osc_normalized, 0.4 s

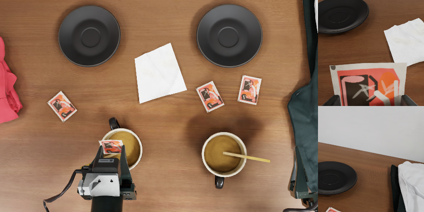R 241 -221 195, 98 15 -9, 16 -97 16, 91. L 229 164 127, 91 3 -42, 2 -100 -4, 43. Camera 265 32 718, 10 7 -99, 1 -100 -6

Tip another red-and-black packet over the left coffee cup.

[0.000, 0.000, 0.000, 0.000, 0.000, 0.000, -1.00, -0.047, -0.026, -0.001, 0.013, -0.061, -0.012, 0.38]
